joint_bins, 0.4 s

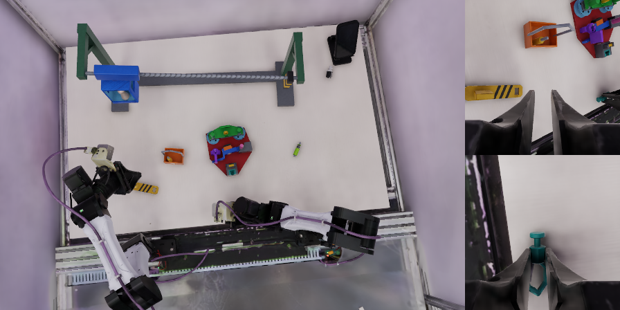R joints 69 85 31 4 -8 -13, 95 2 20, 9 65 -75, 99 -10 3, 17. L joints 26 60 50 -50 45 13, 239 292 185, 62 -49 -61, -19 -85 48, 17. Camera 40 21 1391, 19 -3 -98, -10 -99 1

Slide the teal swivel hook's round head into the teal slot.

126 107 146 88 128 130 0 128 128 128 128 128 128 51
